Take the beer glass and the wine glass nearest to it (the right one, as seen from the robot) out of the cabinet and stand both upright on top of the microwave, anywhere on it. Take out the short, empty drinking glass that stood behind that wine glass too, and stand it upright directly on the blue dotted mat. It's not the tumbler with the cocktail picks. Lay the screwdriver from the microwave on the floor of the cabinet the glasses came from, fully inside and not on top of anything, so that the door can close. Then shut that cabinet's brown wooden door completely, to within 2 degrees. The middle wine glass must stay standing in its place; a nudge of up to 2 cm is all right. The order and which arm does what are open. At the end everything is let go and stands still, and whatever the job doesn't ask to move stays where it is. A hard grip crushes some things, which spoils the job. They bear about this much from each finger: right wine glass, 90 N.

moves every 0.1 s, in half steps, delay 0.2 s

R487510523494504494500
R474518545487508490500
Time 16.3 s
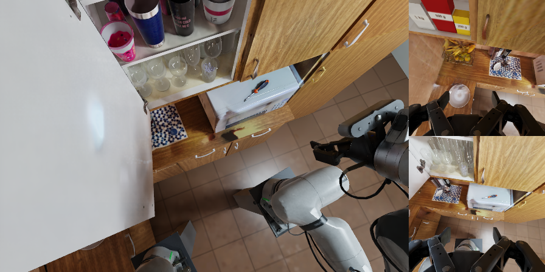C576 R580651289479587545588496548089e621672180 L363688231478587543587498549089e477628135

R451530585479516484500
R443534603473518482500
R436540606472518484500
R431536603474520489500
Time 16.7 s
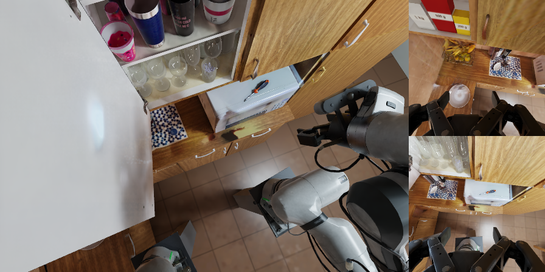C576 R572659303493594533592493540089e615655187 L363688231478587543587498549089e477628135

R423540589481520493460
R414548582486520496460
R406556571495520497460
R404558562501520498467
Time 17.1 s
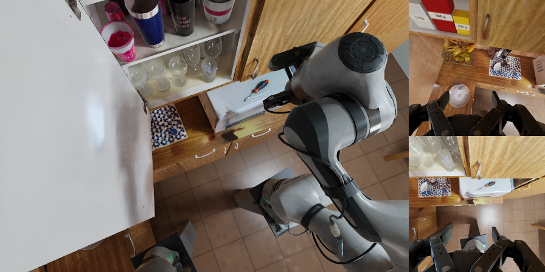C576 R556669324502598518596493526075e603629204 L363688231478587543587498549089e477628135

R398560549509520496477
R396564544513520494487
R393568537515520490500
R394568540515520490500
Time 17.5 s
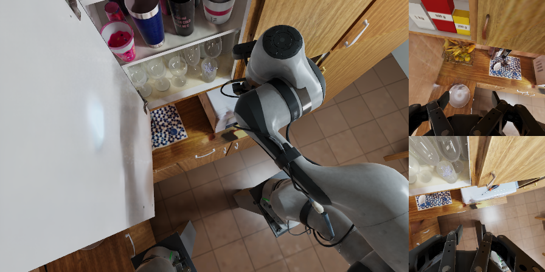C576 R534682335508597522599490511041e592619218 L363688231478587543587498549089e477628135

R394566540518518489500
R393566537519516488500
R394566531524514486500
R397562531527514485500
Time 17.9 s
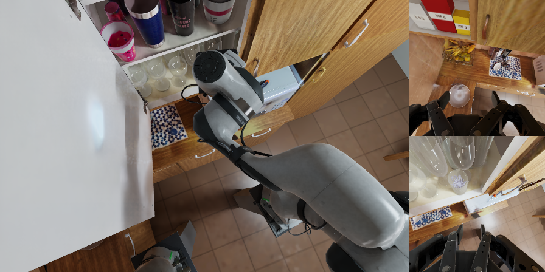C576 R512697342519593532598481496041e579614232 L363688231478587543587498549089e477628135

R408556523536508486500
R417552517539502488500
R436542502546492496500
R447534495549486503500
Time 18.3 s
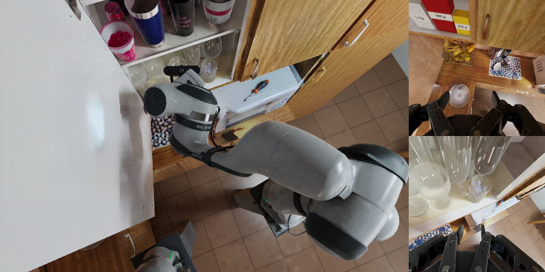C576 R492709346530580552596474485041e569612249 L363688231478587543587498549089e477628135

R463526488550482510500
R463526483546480513500
R468522488541478517500
R468522491539478520500
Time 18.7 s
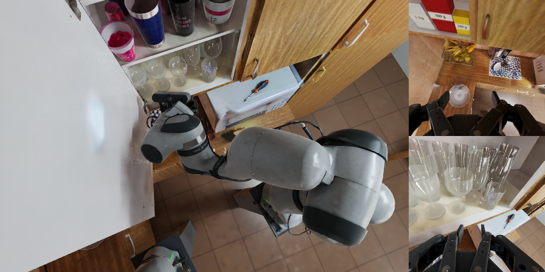C576 R482715344518558580598484490041e566613254 L363688231478587543587498549089e477628135

R476520498528482519500
R482516508519486515500
R488510532509492508500
R494512550
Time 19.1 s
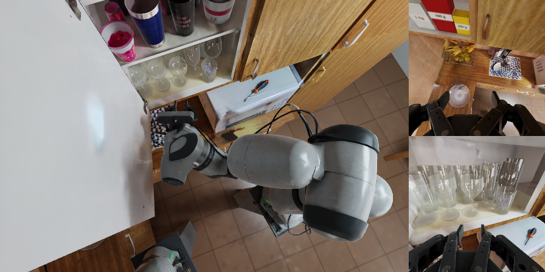C576 R477718343500540592600498501041e565614258 L363688231478587543587498549089e477628135

R496508535
R494502510
R498496492
R503498495
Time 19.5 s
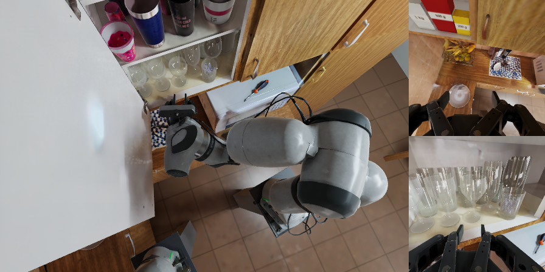C576 R476720350498538592600499503041e565615265 L363688231478587543587498549089e477628135

hold
hold
hold
hold
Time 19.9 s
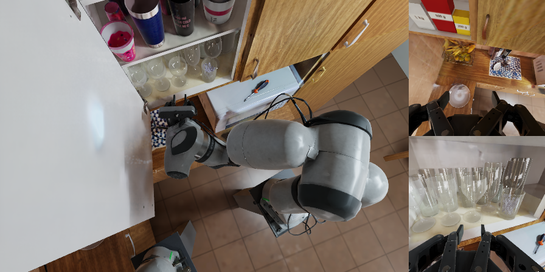C576 R476720349498538592600499502041e565615266 L363688231478587543587498549089e477628135

R500504521
R498508543
R496514562
R496516567
R494510566
R494508566
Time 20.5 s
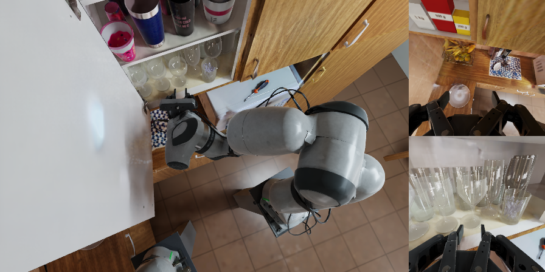C576 R477722360498538592600499502041e565617273 L363688231478587543587498549089e477628135

R494508554
R496508544
R495504529
R497504526
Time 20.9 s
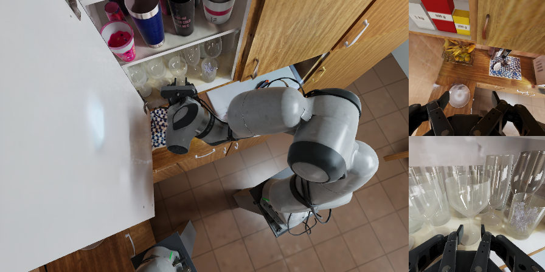C576 R476723372498538592600499502041e565620282 L363688231478587543587498549089e477628135

R496504514500500500460
R497502505500500500460
R497500501500500500462
R497500501500500500472
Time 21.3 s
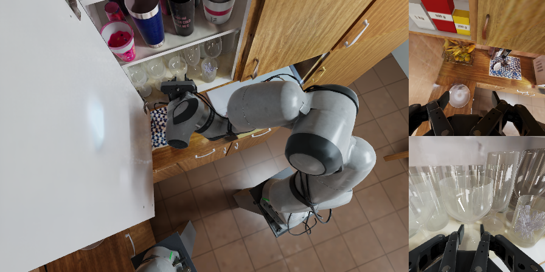C576 R476724375498538592600500502028e565621284 L363688231478587543587498549089e477628135

R497500501500500500482
R500500500500500500491
R500500500500500500491
R500500500500500500491
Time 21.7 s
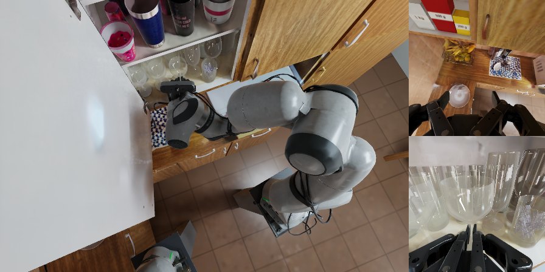C576 R476724375498538592600500502010e565620283 L363688231478587543587498549089e477628135

R499492486
R501482470
R502480441
R506484422
R506494406
R508494403
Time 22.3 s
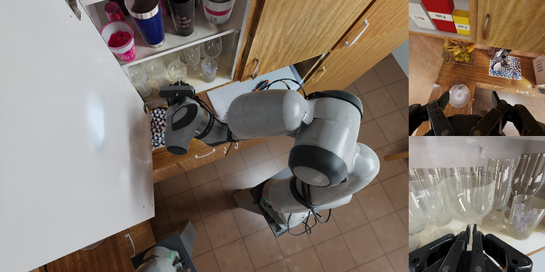C576 R475721364498539592600500503010e565618276 L363688231478587543587498549089e477628135

R508494398
R509494397
R524504415503504499491
R537514431
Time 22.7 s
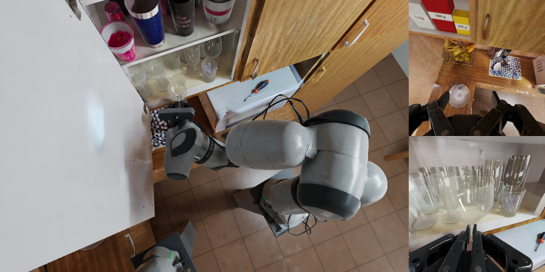C576 R476721342498539592600500503010e565614262 L363688231478587543587498549089e477628135

R567536476500510500491
R587548509500514500491
R601562537500516500491
R601566545501514503491
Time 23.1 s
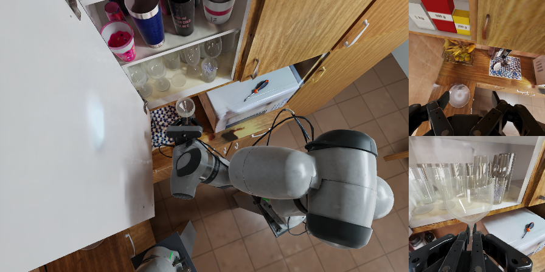C576 R490728335505538592600499495010e565613256 L363688231478587543587498549089e477628135

R603566546502514501491
R604566544500514500491
R601564545502516501491
R602564547502514501491
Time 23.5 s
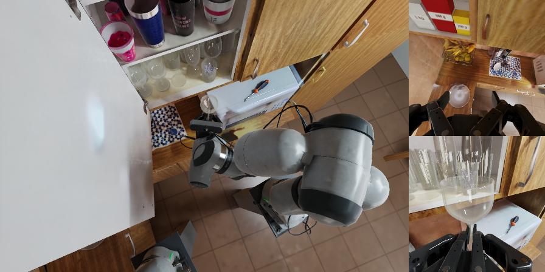C576 R512742344516538591599499484010e565615266 L363688231478587543587498549089e477628135

R603564546502514501491
R605562542500514500491
R598552543500514500491
R593548540502512501491
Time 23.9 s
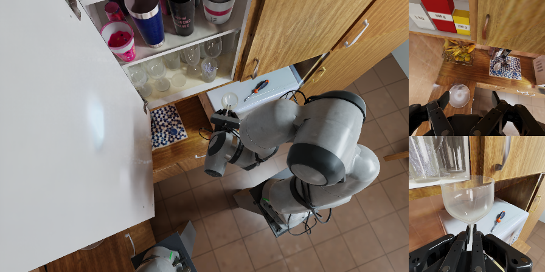C576 R535756353527538588596498472010e568621284 L363688231478587543587498549089e477628135

R601546542502512501491e601556614
R612552546501514503491e614562603
R615550548501514503491
R607540546502512501491
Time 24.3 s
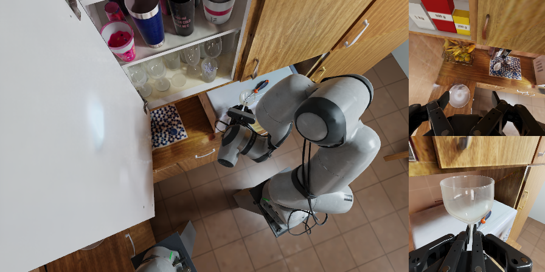C576 R558767361536539585592499461009e581629301 L363688231478587543587498549089e477628135

R606536548501512498491
R612542551500512500491
R592536560500508500491e579538515
R575526566500506500491e580536509
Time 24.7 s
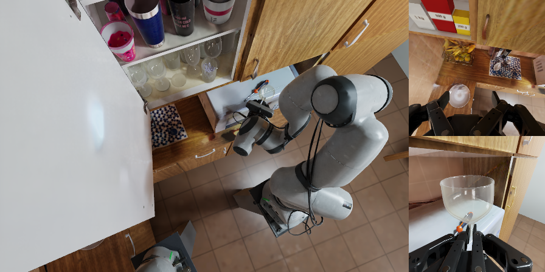C576 R582775371545538581588499452009e597638310 L363688231478587543587498549089e477628135

R561516574
R549510579
R540504583e538518499
R545508582e547526499
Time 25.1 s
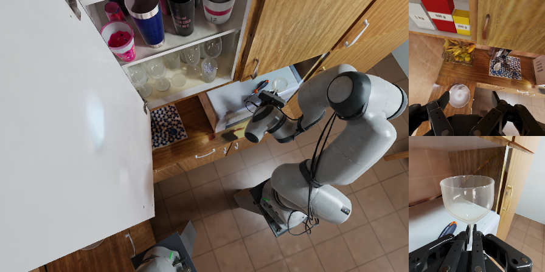C576 R597779386548538579586499449009e610644311 L363688231478587543587498549089e477628135

R551514580
R547510583
R539504585
R543508582
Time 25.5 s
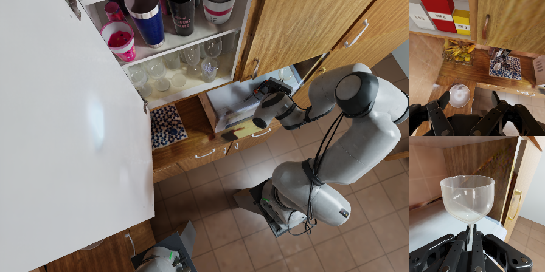C576 R607781404548538579586499449009e617650312 L363688231478587543587498549089e477628135

R538516566
R531518555
R514522529
R504528514
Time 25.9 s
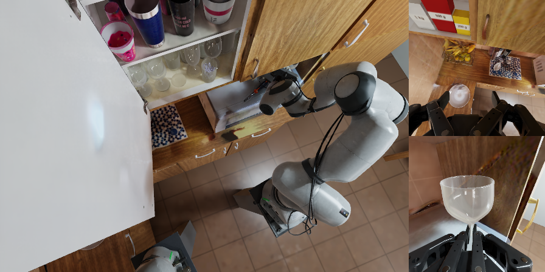C576 R615783418548538579586499449009e619655315 L363688231478587543587498549089e477628135

R499520502
R501502503
hold
hold
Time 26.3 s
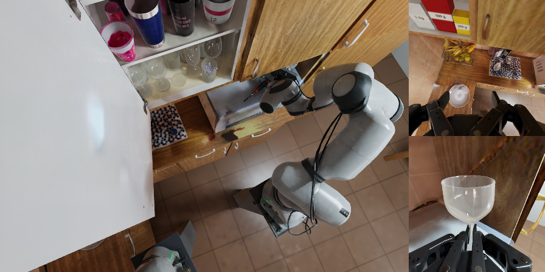C576 R616787420547538579586499449010e620659316 L363688231478587543587498549089e477628135

hold
R500498500500500500540
R500498500501500503540
R500498500499500502539
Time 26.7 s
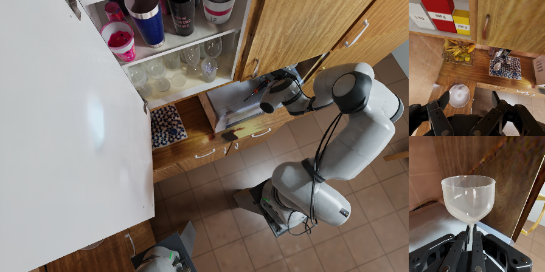C576 R616787419547538579586499449011e620659316 L363688231478587543587498549089e477628135

R501500498500500500529
R489498475500500500519
R472494452500500500510
R458486429
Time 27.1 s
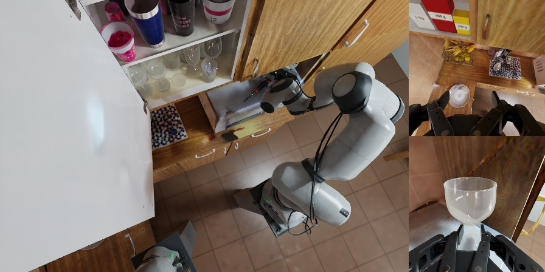C576 R615787418547539579586499449049e619657316 L363688231478587543587498549089e477628135

R456480424
R446478422501500498500
R437472425501498498500
R419464423500496496500
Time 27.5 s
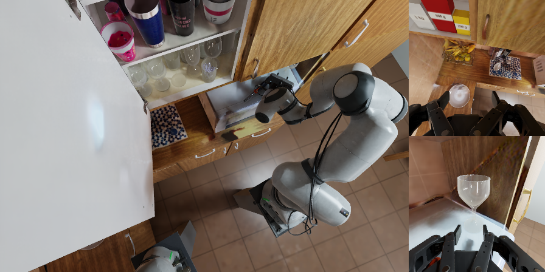C576 R605784403547538580587499450050e616651314 L363688231478587543587498549089e477628135

R412456421500494493500e472466488
R406452423500494493500e472470488
R408454424501494494500
R409450429500494496528
